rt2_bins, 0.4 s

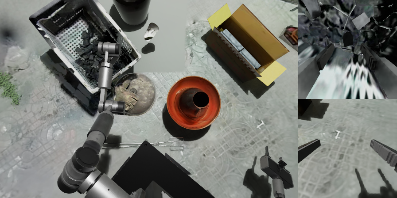R 646 -388 195, 72 1 -69, 0 -100 -1, 92. L 469 686 138, 4 0 -100, 100 7 4, 51. Base. Camera 339 303 1238, 9 7 -99, 63 -77 0

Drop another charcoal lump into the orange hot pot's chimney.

0 128 128 128 128 128 128 0 130 131 116 130 126 130 114 128 128 128
